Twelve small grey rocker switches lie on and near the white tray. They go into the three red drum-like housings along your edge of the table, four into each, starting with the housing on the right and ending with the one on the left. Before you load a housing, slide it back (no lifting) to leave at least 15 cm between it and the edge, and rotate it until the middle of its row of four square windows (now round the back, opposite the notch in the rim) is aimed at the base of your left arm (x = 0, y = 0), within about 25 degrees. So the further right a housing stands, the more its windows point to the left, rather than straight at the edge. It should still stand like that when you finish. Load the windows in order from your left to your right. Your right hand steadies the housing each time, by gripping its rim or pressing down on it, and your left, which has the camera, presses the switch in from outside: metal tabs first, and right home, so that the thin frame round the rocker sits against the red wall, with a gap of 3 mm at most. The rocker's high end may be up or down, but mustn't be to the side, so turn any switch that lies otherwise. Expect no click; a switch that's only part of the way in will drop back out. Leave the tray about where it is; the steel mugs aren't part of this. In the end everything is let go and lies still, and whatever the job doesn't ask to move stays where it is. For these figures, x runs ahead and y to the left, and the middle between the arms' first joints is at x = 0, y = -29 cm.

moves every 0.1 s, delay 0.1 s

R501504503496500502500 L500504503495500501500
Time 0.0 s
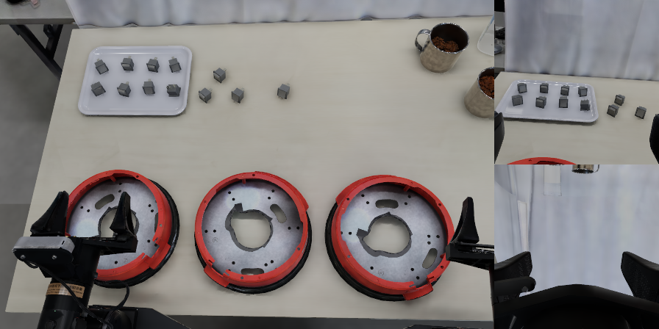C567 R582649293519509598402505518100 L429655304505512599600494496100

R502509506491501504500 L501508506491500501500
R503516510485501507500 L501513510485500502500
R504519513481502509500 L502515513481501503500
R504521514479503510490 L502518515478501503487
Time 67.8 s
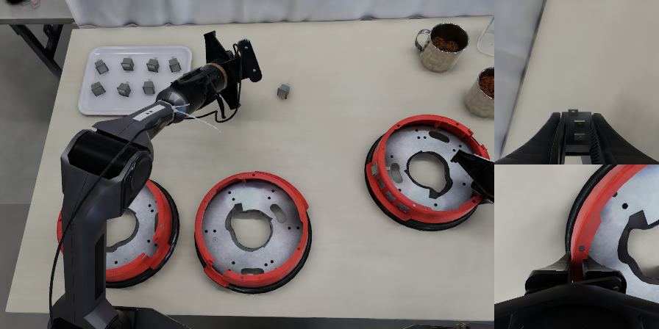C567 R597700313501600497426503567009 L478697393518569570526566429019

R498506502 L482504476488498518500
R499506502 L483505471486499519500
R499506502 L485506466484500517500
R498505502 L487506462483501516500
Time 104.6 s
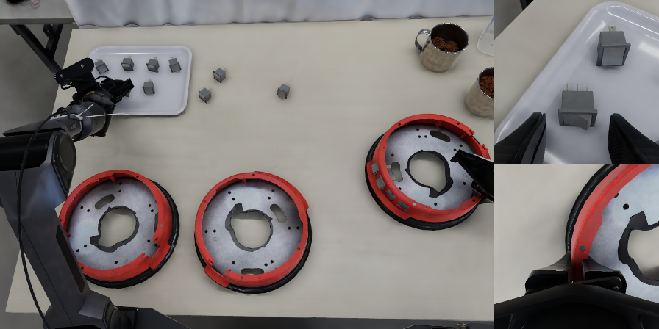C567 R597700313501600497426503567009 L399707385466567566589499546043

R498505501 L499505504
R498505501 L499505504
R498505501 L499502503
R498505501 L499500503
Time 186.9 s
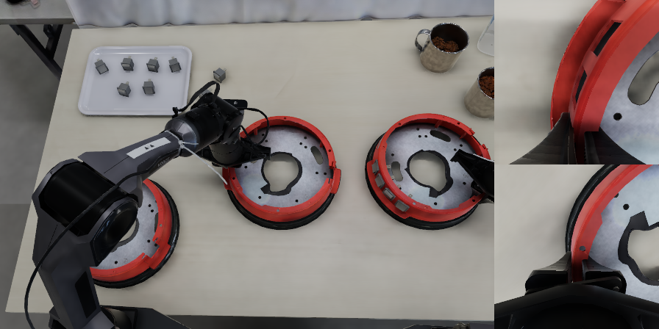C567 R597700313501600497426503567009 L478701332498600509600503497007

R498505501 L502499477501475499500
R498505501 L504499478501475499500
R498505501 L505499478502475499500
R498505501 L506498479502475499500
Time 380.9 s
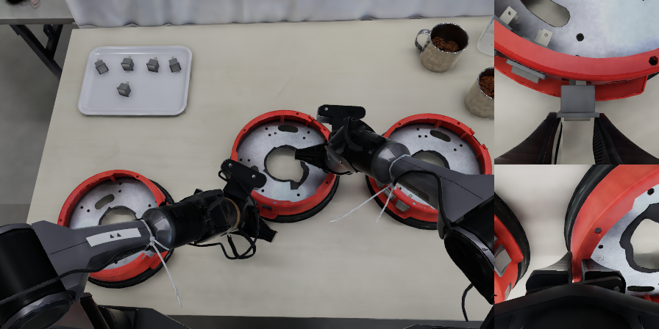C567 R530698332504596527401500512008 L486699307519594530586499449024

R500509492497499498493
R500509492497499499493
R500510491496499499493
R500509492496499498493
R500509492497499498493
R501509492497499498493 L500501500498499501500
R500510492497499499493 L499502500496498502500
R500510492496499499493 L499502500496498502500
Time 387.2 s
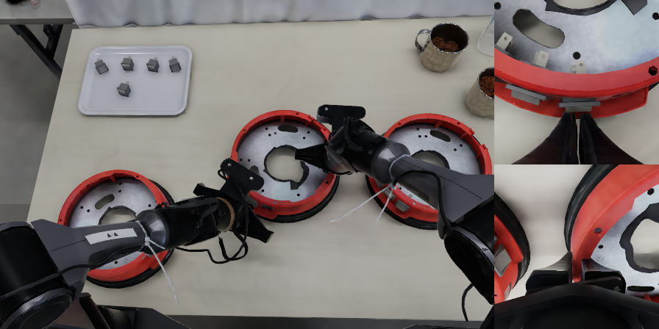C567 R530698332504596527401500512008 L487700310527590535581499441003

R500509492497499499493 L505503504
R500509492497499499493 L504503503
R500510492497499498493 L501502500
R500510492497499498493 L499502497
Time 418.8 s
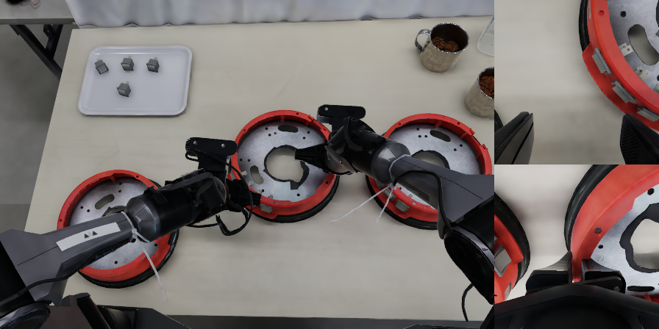C567 R531698332504596527401500512008 L470687315495594533599509489060

R501509492497499498493 L457495496484492505500
R500509492496499499493 L466495495486494503500
R500509491496499499493 L469495490484494500500
R500509492497499498493 L472495487483495498500
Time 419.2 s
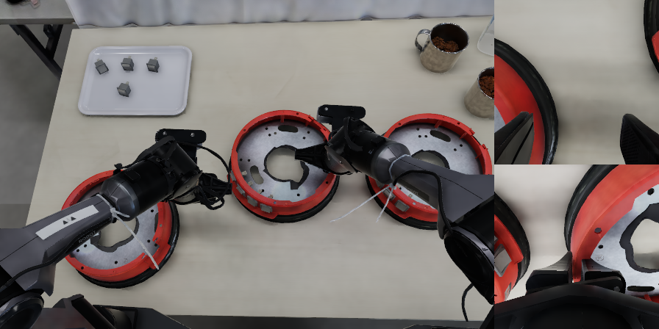C567 R531698332504596527401500512008 L457686313488598517599513495060

R501509492497499498493 L478495488485496497500
R500510492497499498493 L483496487485498495500
R500510492496499499493 L486497487486498494500
R500509492496499499493 L488497487487499493500
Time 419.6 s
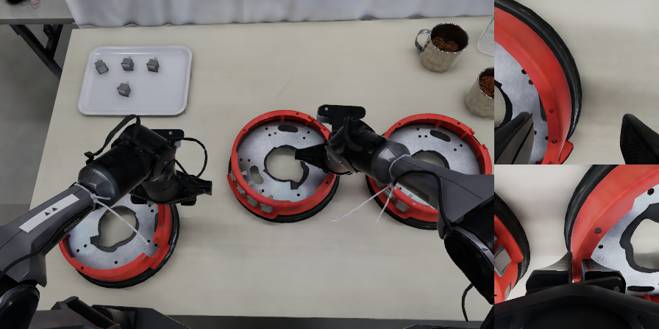C567 R531698332504596527401500512008 L450686309492600499600508498060

R500509492497499498493 L492497490490499494500
R501509492497499498493 L496500493493500496500
R500509492497499498493 L498503495496500497500
R500510492496499499493 L499505496496500498500
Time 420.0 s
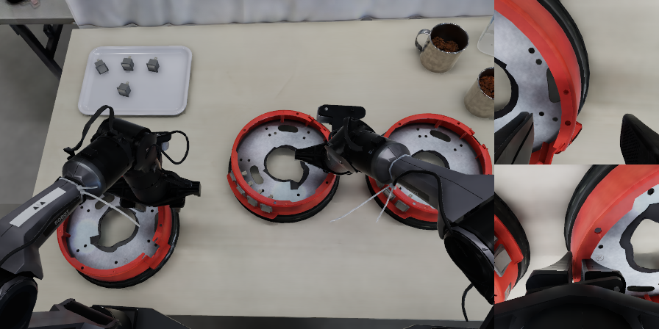C567 R531698332504596527401500512008 L448686306496600491600504498060

R500509491496499499493 L499508495496499498500
R500509492497499498493 L498509495496499498500
R501509492497499498493 L498510495496499498500
R500509492497499498493 L500508497497500498500
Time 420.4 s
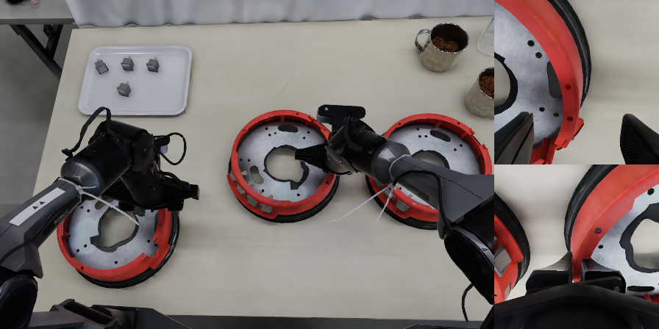C567 R531698332504596527401500512008 L447687304497599488600503499060

R500510491496499499493 L501505499
R500510492496499499493 L501504500
R500509492497499498493 L501503500
R501509492497499498493 L501503499
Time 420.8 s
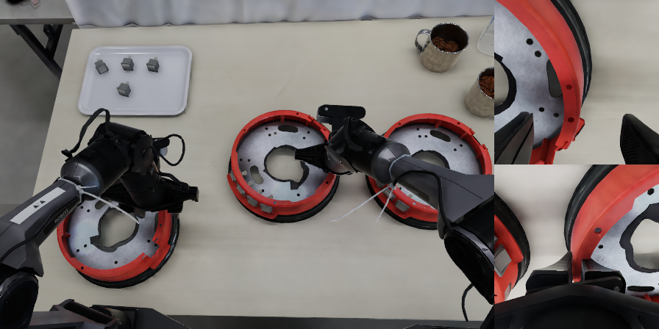C567 R531698332504596527401500512008 L447688304498599488600502498060

R501509492497499498493 L501503499
R500510491496499499493 L501502500
R500510492496499499493
R500509492497499498493
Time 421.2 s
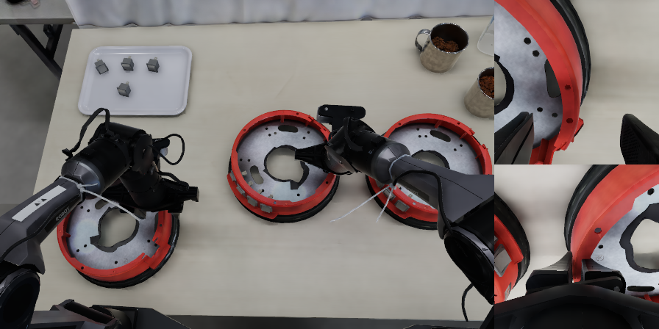C567 R531698332504596527401500512008 L447689304499599486600501499060

R501509492497499498493
R500509492497499498493
R500510491496499498493
R500509492497499499493
R500509492497499499493 L499514496
R500510492496499498493 L497529493
R500509492496499498493 L498526493
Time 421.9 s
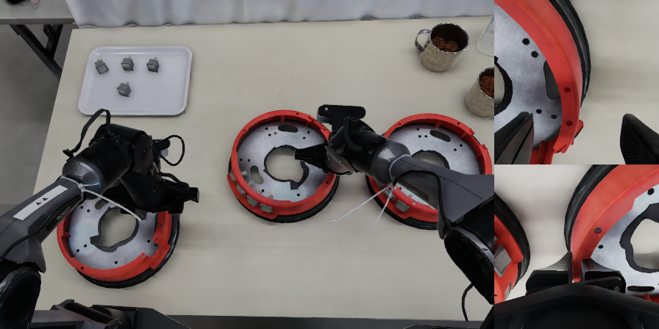C567 R531698332504596527401500512008 L447692303499599486600501499060

R500509492497499499493 L499524496500499500495
R500509492497499499493 L500522500501499500495
R500509492497499498493 L500519499500500500492
R500509492497499498493 L500514499500500500492
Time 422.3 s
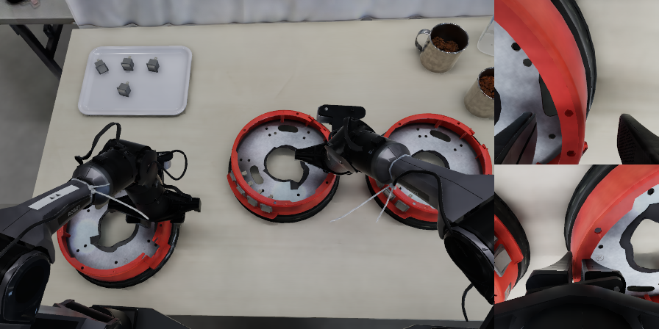C567 R531698332504596527401500512008 L446700302499599486600501499053

R500510492496499499493 L500507499500500500492
R500510492496499499493 L500503499500500500492
R500509492497499498493 L500502498500500500492
R500509492497499498493 L499501498499500500492
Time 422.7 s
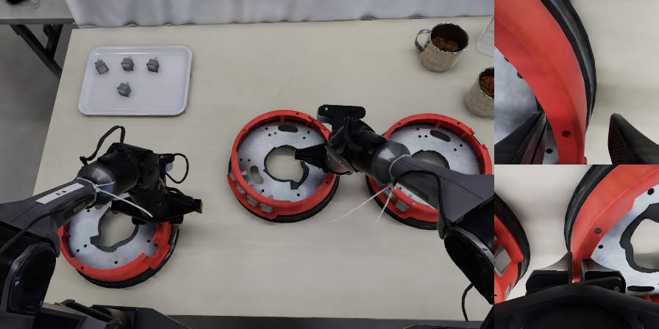C567 R531698332504596527401500512008 L447702303499599487600501499041

R501509492497499498493 L499501498499500500492
R500509492496499499493 L499501498499500500492
R500509492496499499493 L500500499500500500492
R500510491497499498493 L500500499500500501492
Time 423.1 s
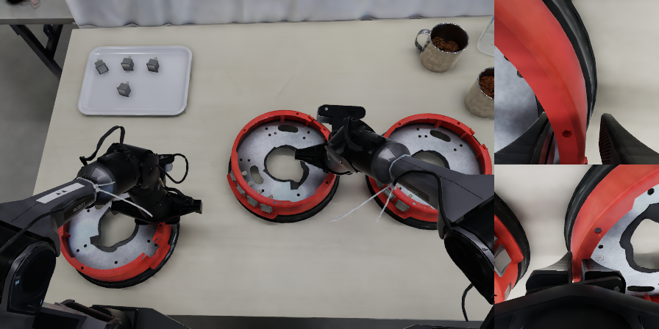C567 R531698332504596527401500512008 L446702302499599486600501499029

R501509492497499498493 L500500499500500500492
R500509492497499498493 L500500500500500500492
R500510492496499499493 L499500500500500500492
R500509492496499499493 L500500500500500500492
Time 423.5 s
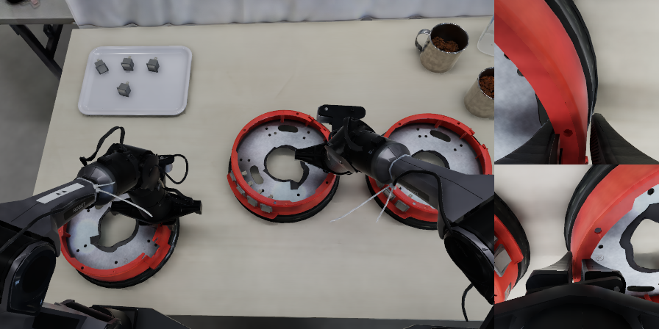C567 R531698332504596527401500512008 L446702302499599486600501499017

R500509492497499498493 L500500500500500500493
R500509492497499498493 L500500500500500500494
R500509492497499498493 L500500500500500500495
R500509491496499499493 L500500500500500500495
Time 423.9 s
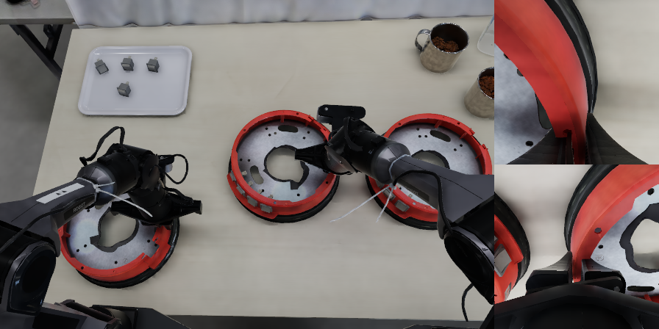C567 R531698332504596527401500512008 L446702302499599486600501500009

R500510491496499499493 L500500500500500500495
R500510492497499498493 L500500500500501500495
R500509492497499498493 L500500508500493500506
R500509492497499498493 L500499515500485501500
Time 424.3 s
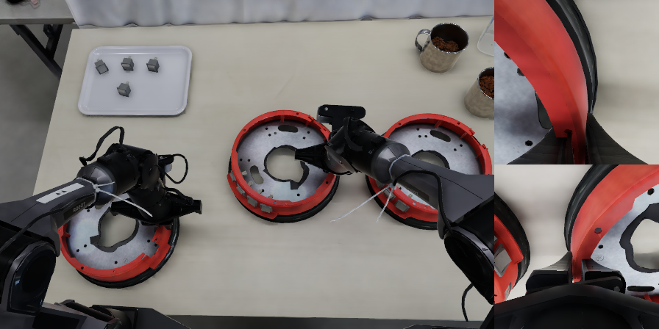C567 R531698332504596527401500512008 L446702302500599486600501501008

R500510491496499499493 L500499522500479500500
R500510492496499499493 L499499526501474500500
R500509492497499498493 L498499527501473500500
R500509492497499498493 L497499527500473500500
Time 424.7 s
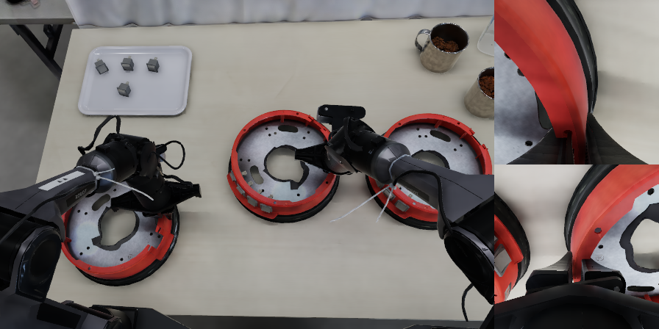C567 R531698332504596527401500512008 L446702309502599486598501522009

R501509492497499498493 L496499527500472500500
R500509492496499499493 L495498528500472500500
R500510491496499499493 L493498528500472501500
R500509492497499498493 L493498528500473501500
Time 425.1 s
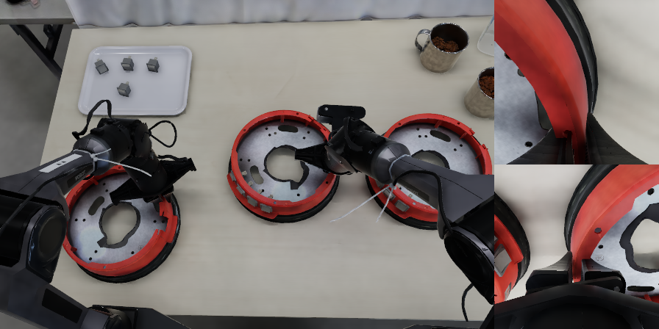C567 R531698332504596527401500512008 L444702318505599488588501548009

R500509492497499498493 L492498527500473500500
R500509492497499498493 L490498526499473500500
R500510492496499499493 L489498526499473500500
R500510491496499499493 L489498525499473500500
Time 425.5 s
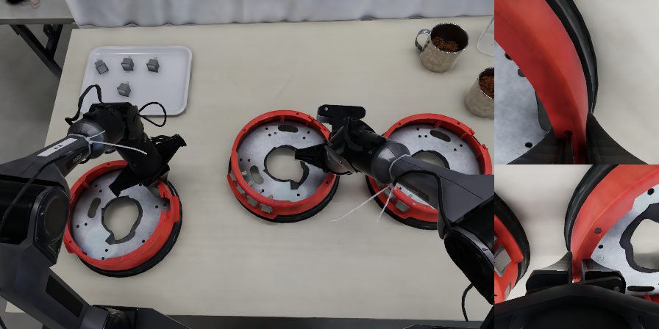C567 R531698332504596527401500512008 L441702326508599491572501569009

R500509492497499498493 L500500500500500500500
R500509492497499498493 L500500500500500500500
R501509492497499498493 L500500497500503500500
R500509492496499499493 L501500497
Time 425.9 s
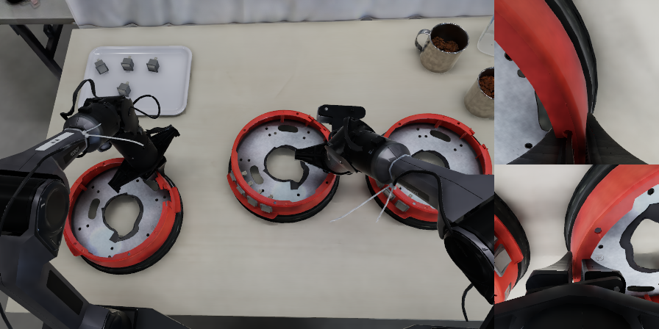C567 R531698332504596527401500512008 L440702328508599492568501573008

R500509492496499499493 L501500497
R500510491497499498493 L498500502498496500500
R501509492497499498493 L495500507498489500500
R500509492497499498493 L491499514498481500500
R500509492496499499493 L488499520498476500500
R500510492496499499493 L486499522498473500500
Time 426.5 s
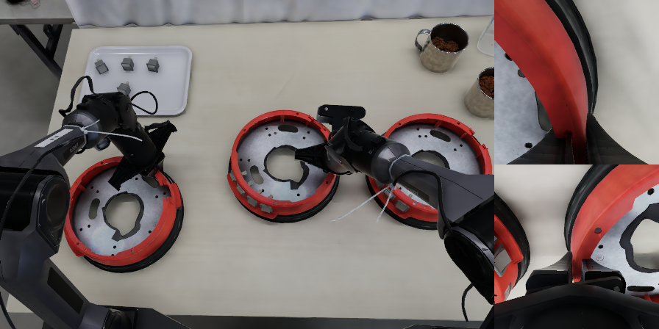C567 R531698332504596527401500512008 L439702332509599492558501581009

R500509492497499498493 L500500500500500500500
R501509492497499498493 L500500500
R501509492497499498493
R500509492496499499493
R500510491496499499493 L497500504499493500500
R500509492497499499493 L494500509498486500500
R500509492497499498493 L491500516498480500500
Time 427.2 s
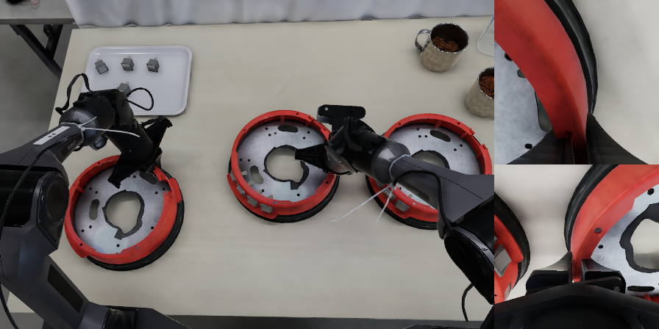C567 R531698332504596527401500512008 L438702333509599493555501583009

R500509492497499498493 L487500520498475500500
R500509492497499499493 L485500521498474500500
R500510492496499499493 L484500520499473500500
R500510492496499498493 L484500519499473500500
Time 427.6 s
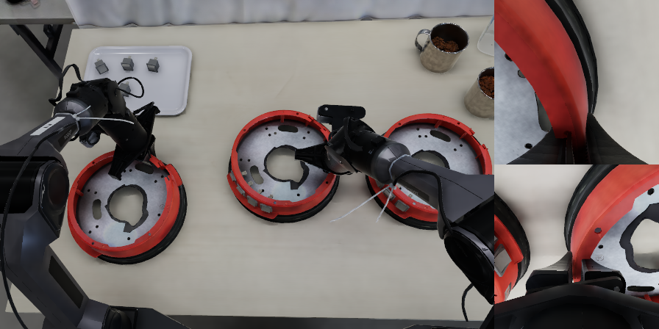C567 R531698332504596527401500512008 L434702340510599495533501594009

R500509492497499498493 L484499518499473500500
R501509492497499498493 L483500518499473500500
R500510492497499499493 L483500517498473499500
R500510491496499499493 L483500515499472499500
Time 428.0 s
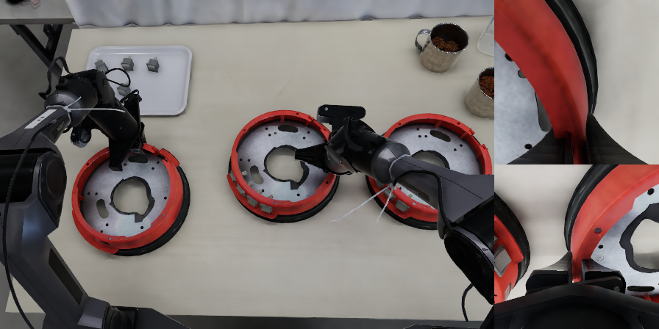C567 R531698332504596527401500512008 L429702346511599498507501600009

R500509492496499498493 L483500514499472500500
R500509492497499498493 L483500513499472500500
R500509492497499498493 L484500512499474500500
R500509492497499499493 L488500508499481500500
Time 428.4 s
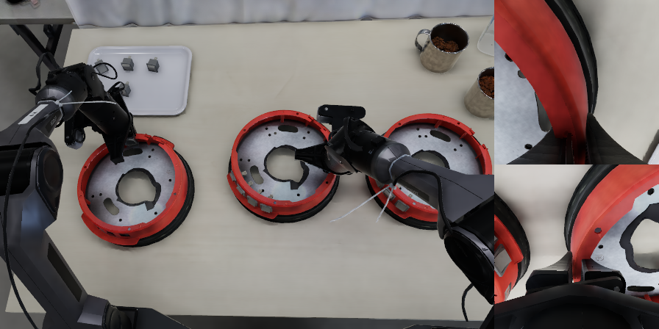C567 R531698332504596527401500512008 L424702350511599501480501598009

R500509491496499499493 L489500506499483500500
R500510492496499498493 L489500505499483500500
R501509492497499498493 L489500506499483500500
R500509492497499498493 L491500504499486500500
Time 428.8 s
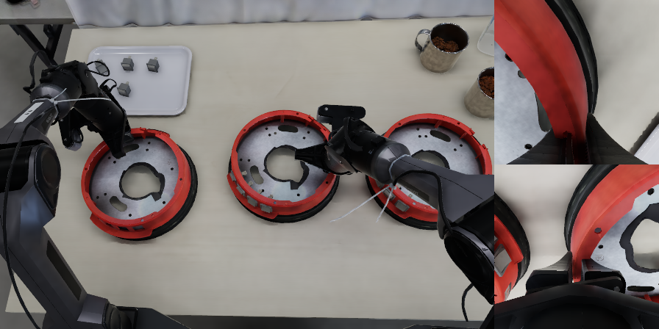C567 R531698332504596527401500512008 L422702352511599503465502594009

R500510492497499499493 L491500504499486500500
R500509491496499499493 L490500504499485500500
R500509492496499498493 L489500504499482500500
R500509492497499498493 L490500503499485500500
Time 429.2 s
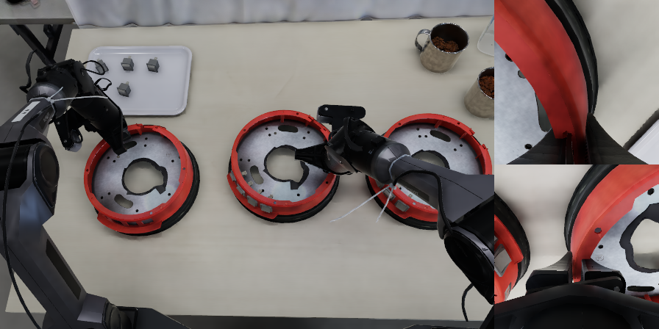C567 R531698332504596527401500512008 L420702353511599504453502588009

R500509492497499498493 L493500502499490500500
R500509492497499499493 L495500501499494500500
R500509492496499499493 L496500501500496500500
R500509492496499498493 L496500501500497500500
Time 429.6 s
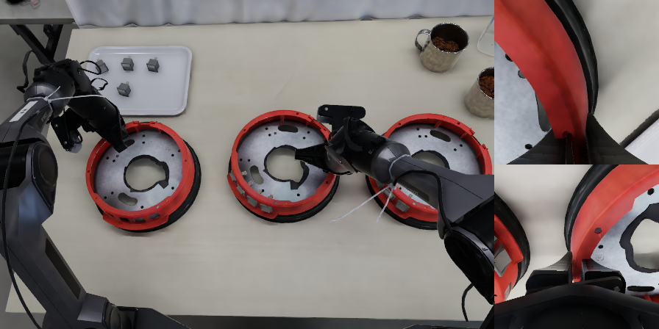C567 R531698332504596527401500512008 L419702353511599504448502585009

R501509492497499498493 L497500500499497500500
R501509492497499498493 L497500500499497500500
R500509492497499498493 L498500500
R500510492496499499493
R500509492496499499493
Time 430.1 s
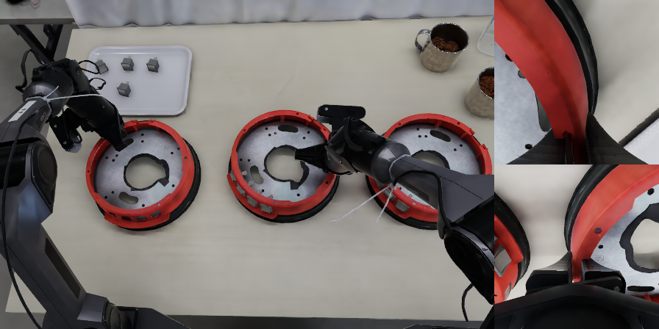C567 R531698332504596527401500512008 L418702354510599504446502584009

R500509492497499498493
R500509492497499498493
R500509492497499498493
R500509492496499499493
R500509491496499499493 L500500499500500500540
R500510492497499498493 L500500499500500500540
R501509492497499498493 L501499500501501500529
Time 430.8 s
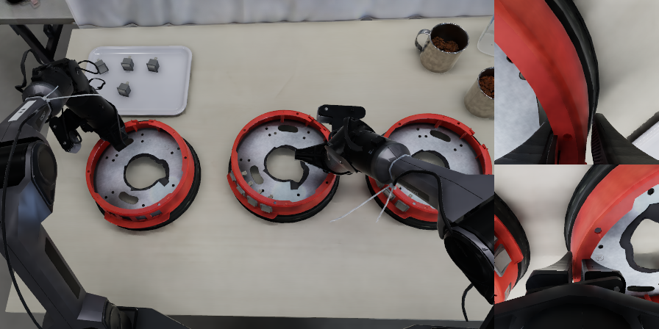C567 R531698332504596527401500512008 L417703353511599503445503583041

R500509492497499498493 L502499500501502500509
R500509492496499499493 L502499500
R500509492496499499493 L502499501
R500509492497499498493
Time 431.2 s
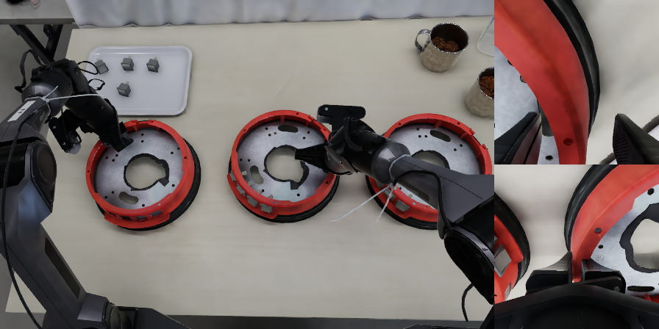C567 R531698332504596527401500512008 L417703353511599503445503583050

R501509492497499498493
R501505492497499498509 L499488502
R500502492496499499500 L499477502
R500502492496499499514 L498463504502504501500
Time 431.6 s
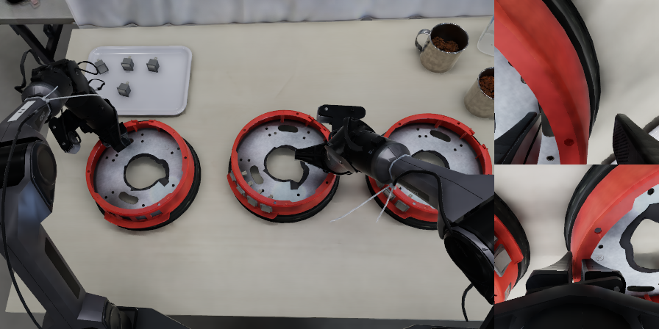C567 R530698332504596527401500512008 L417701353511599503445504584050

R500502492497499498500 L498454507504508501500
R500498495499499499496 L498460507504509501500
R498492499501499500529 L498469509505513502500
R499491501501499500534 L498476511506518502500
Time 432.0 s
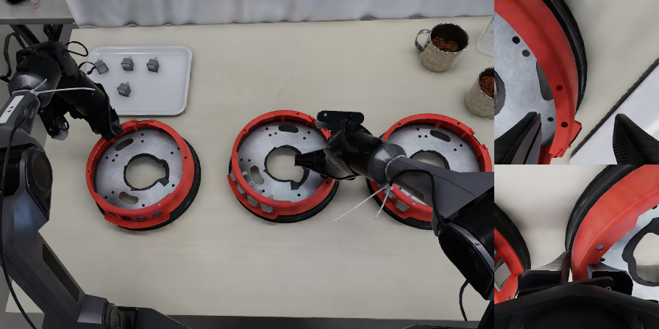C567 R530702329505597523401502512027 L417690356510599506453500589050

R498481501501499500523 L497482513507521503496
R498471502502499500505 L497486515508523503500
R492459505503498501500 L497490514507522503500
R487451508504497503500 L497493513507522503500
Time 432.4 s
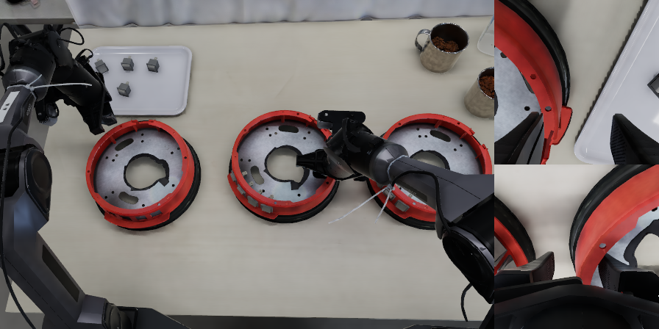C567 R531697329506597522401504512050 L416686360509599511477492597047

R486458508504497503500 L498496510505516502500
R479464512505494505506 L499499509504514502500
R472468517507491506506 L499500510504514502500
R467468520508489507500 L500501511504515502500
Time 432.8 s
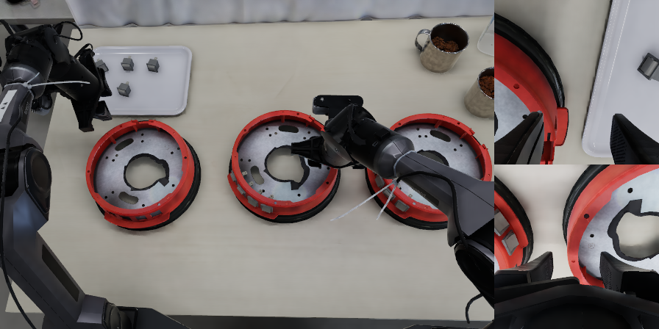C567 R527687331503597525400501507055 L415685361509599512496488599047

R461472523509488507500 L500501512505516502500
R459478524509487507500 L500501512505516502500
R459484523508487507500 L499501512505515502500
R457487523508486507500 L499501512505515502500
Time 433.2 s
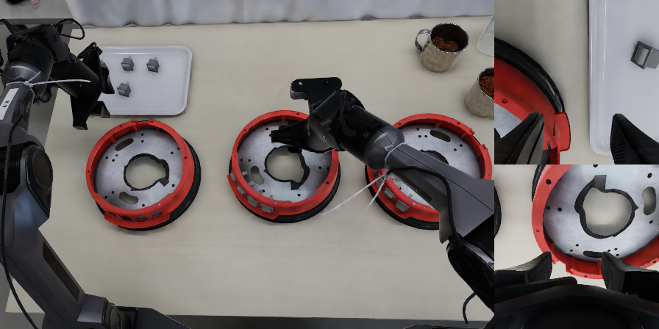C567 R515682338493595531400495494055 L415686363509599514515485598047

R455487523509485507500 L499501512505516502500
R456487522510485507500 L499500511505515502500
R455487521510485507500 L499501511505515503500
R453487520511485507500 L499501512505516503500
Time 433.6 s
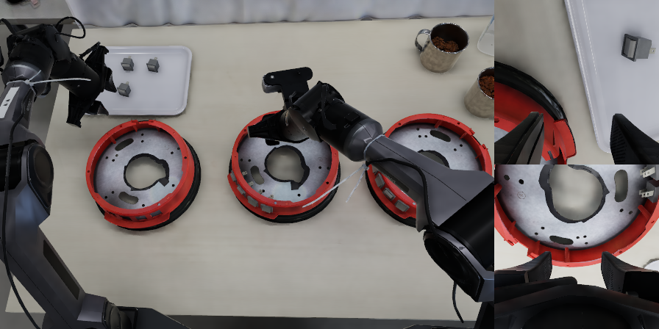C567 R503681343482592535403490478055 L415686365509598516532482593047

R456487518510486506500 L499501512504515502500
R454487517511486506500 L499501512504515503500
R453487517511485507500 L499501511505516503500
R456487516511486507500 L500501510504515503500
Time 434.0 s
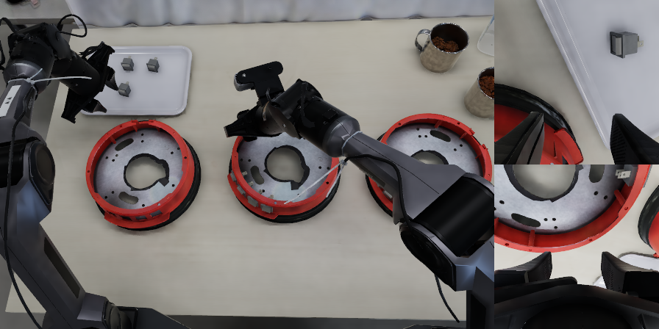C567 R490681347473588539408488462055 L414687367509598517549481585047

R455487515511486507500 L500502511505515503500
R452487514512486506500 L499502511505516503500
R456486512511487506500 L499502511505515502500
R454486511512487506500 L499502511505516503500
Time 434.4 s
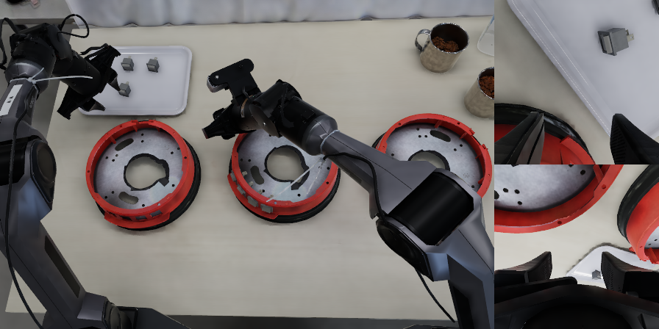C567 R477682350463583541416488448055 L414688369509598519565480574047

R453486511513486507500 L499502512505516503500
R458486510513488506500 L499501511505514503500
R456486508513487507500 L499501511505515503500
R453485507514487507500 L499501511505516503500
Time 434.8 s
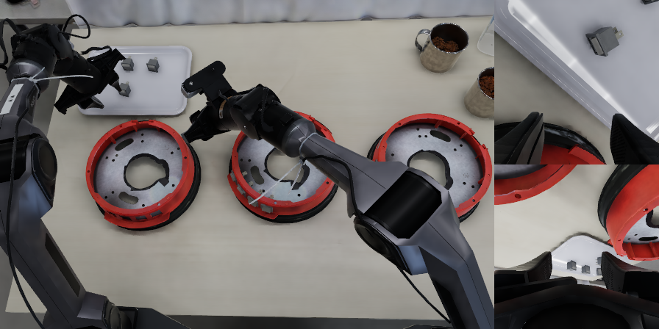C567 R465683352454578543424491435055 L414689371509598520577480561047

R458484506513488507500 L499501511504514503500
R457487504514488507500 L499502511505515503500
R455489504515488507500 L499502512505516503500
R461489504514490507500 L499502511505514503500
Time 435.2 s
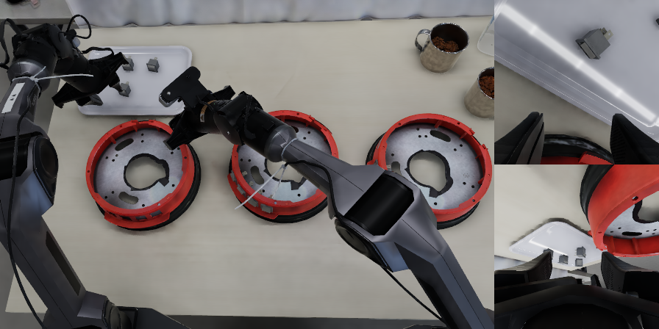C567 R453684353444570544434495425055 L413690372509597521588482545047

R470496502511492506500 L499502511505516504500
R477502502509495505500 L499503512505519504500
R484497504507497505500 L499504513506521505500
R489490504506499504500 L499504514506522506500
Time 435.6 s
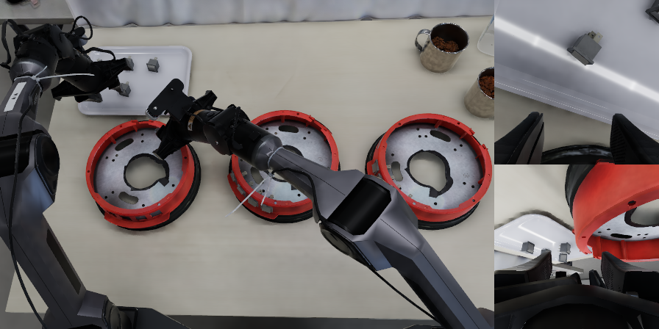C567 R446690352440566544440499420055 L413692374510597522596485524047

R492483504505499504500 L499505514507522506500
R493479504505500504500 L499505514507523506500
R493480504504500504500 L499505513507523506500
R493480504504500504500 L499506513506523506500
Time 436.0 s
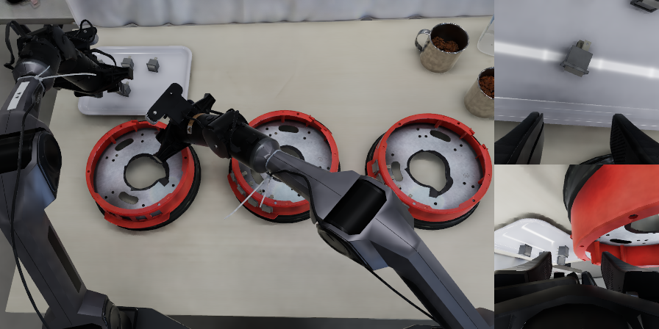C567 R446690352439566545441500419055 L412695377510597524600491498047

R494483503504500504500 L498508513506522506500
R497489502502500503500 L498509513506520506500
R499492501 L499506511505515504500
R500495500 L499505509504509502500
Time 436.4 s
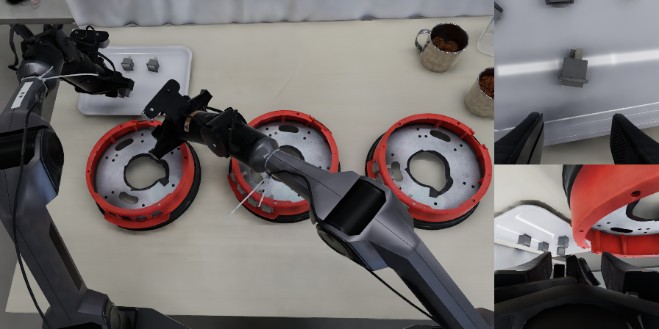C567 R444687353437562546441500419055 L412698379509596526596498473047

R500497500 L500505508503505501500
L499506508503503500500
L500507507503502500500
L500508506503502500500
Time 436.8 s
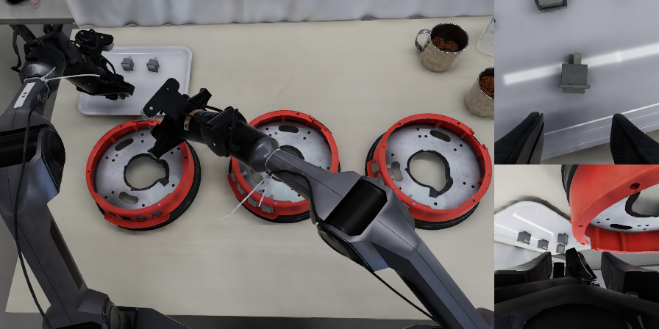C567 R444686353437562547441500419055 L412700380510596527595499468047

L500505505
L500504504
L500502503
L500501503
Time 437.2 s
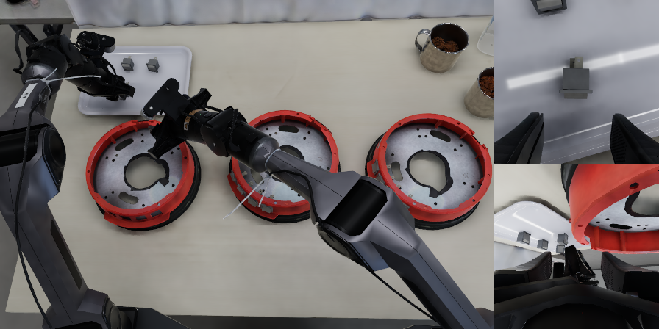C567 R444686353437562547441500419055 L412701380509596528594501466047

L500501503
L501501503
L501501502
hold
hold
